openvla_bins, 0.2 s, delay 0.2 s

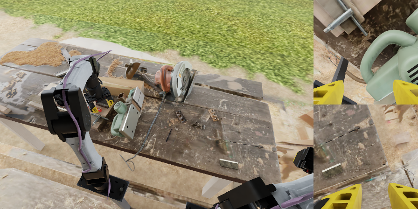R 466 184 510, 26 23 94, 84 43 -34, 29. L -254 13 781, 8 68 73, 84 -44 33, 54. Camera 777, 0 -63 -78

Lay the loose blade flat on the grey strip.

128 128 128 128 128 128 79 144 132 122 132 138 142 162
